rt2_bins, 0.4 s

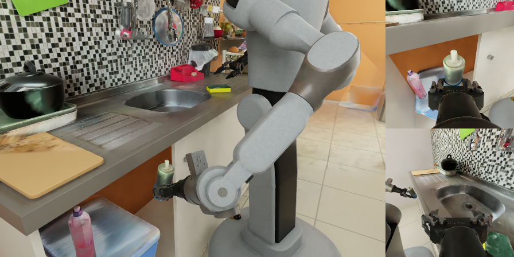R 280 -3 103, 26 86 -43, 96 -27 4, 101. L 33 519 -151, 87 -7 -49, -13 -99 -9, 56. Camera -511 885 304, 69 -62 -37, -67 -74 0

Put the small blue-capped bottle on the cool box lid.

0 133 110 125 125 131 122 0 145 139 95 125 127 148 218
